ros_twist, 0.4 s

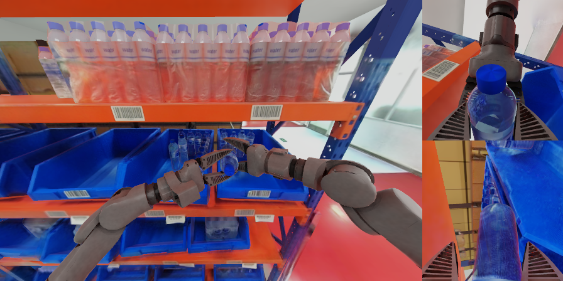R 493 -44 310, 74 64 -22, -20 -11 -97, 103. L 409 -44 320, 43 -89 12, -23 -24 -94, 70. Base. Camera 52 24 565, 91 0 -41, 0 -100 0

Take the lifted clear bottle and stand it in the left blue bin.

right_twist: {linear: {x: -0.003, y: -0.004, z: 0.000}, angular: {x: 0.00, y: 0.01, z: 0.00}}
right_gripper: {position: 0.105}
left_twist: {linear: {x: 0.004, y: 0.001, z: -0.004}, angular: {x: 0.01, y: 0.02, z: 0.00}}
left_gripper: {position: 0.029}
cmd_vel: {linear: {x: 0.000, y: 0.000}, angular: {z: 0.000}}
